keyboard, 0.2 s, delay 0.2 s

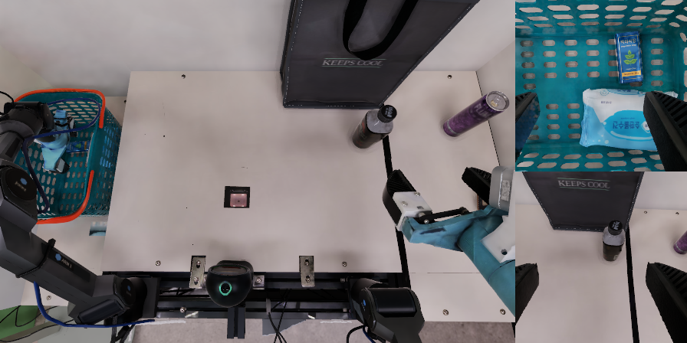R 254 371 93, -2 62 78, 100 -1 4, 94. L -565 729 271, -33 94 3, 3 -3 100, 90. Camera 863, -1 96 27, 100 1 0

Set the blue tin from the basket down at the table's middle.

L> a4 f7 w3 q1 x1
